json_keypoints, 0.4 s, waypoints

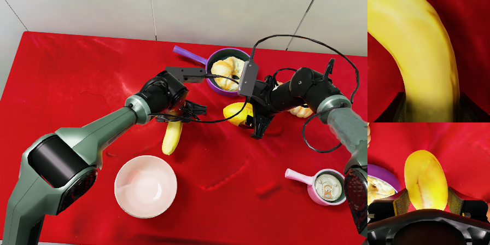R 398 -153 97, 8 38 -92, -97 23 1, 58. L 386 29 67, 6 -6 -100, 0 -100 6, 37. Camera 73 -12 863, 35 2 -93, 7 -100 0
{"right": {"points": [388.9, -198.7, 207.8, 436.5, -162.5, 96.6, 360.4, -144.5, 97.5]}, "left": {"points": [378.2, 36.4, 186.6, 385.7, 1.1, 68.6, 385.8, 57.8, 65.4]}}

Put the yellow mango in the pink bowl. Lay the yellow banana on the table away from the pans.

{"right": {"points": [315.9, -104.3, 227.9, 357.5, -74.1, 113.4, 286.1, -55.3, 116.2]}, "left": {"points": [376.9, 148.0, 181.4, 391.6, 116.4, 63.7, 384.0, 167.0, 60.4]}}
